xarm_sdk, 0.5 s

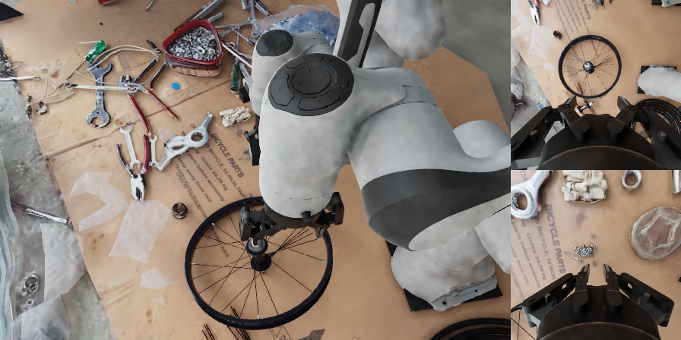R 287 -127 46, 0 0 -100, -95 -30 0, 30. L 328 231 299, -2 -2 -100, -100 -2 2, 85. Camera 418 468 861, -9 -54 -84, -99 15 0
right.set_servo_cartesian([287.5, -127.2, 45.7, 180.0, -0.2, -72.6])
right.set_gripper_position(298)
left.set_servo_cartesian([328.0, 230.6, 298.5, 178.9, -1.0, -89.0])
left.set_gripper_position(849)

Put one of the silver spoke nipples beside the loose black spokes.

right.set_servo_cartesian([288.2, -125.9, 41.7, 179.8, -0.4, -72.8])
right.set_gripper_position(301)
